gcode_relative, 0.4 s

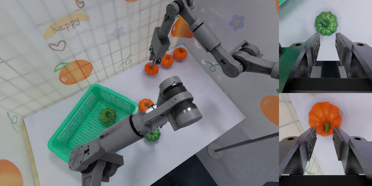R 654 -172 107, 16 6 -99, -95 28 -13, 27. L 339 24 174, 0 0 -100, -1 -100 0, 26. Camera 239 162 775, 39 -23 -89, -52 -86 0

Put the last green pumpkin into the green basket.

T1 G91 G1 X0.0 Y0.0 Z0.0 A0.0 B0.0 C0.0 S28.8
T2 G91 G1 X6.7 Y2.8 Z-24.7 A0.2 B-0.3 C14.7 S28.6
